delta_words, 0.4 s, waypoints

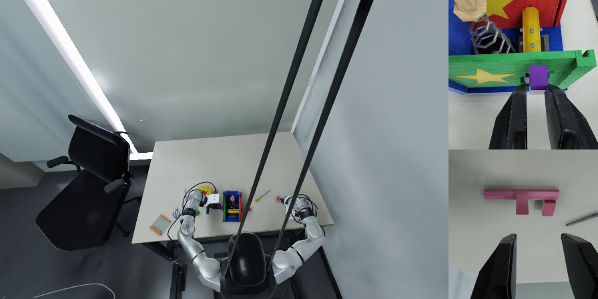R 341 1010 459, 1 87 49, -100 -1 6, 29. L -44 987 409, 70 71 -2, -6 3 -100, 11. Camera 1094, -1 76 65, 100 2 0

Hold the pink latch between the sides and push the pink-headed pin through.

R right 10 down 3 near 3 cw 1 tipright 1 close 1 L right 0 tipaway 0 close 11
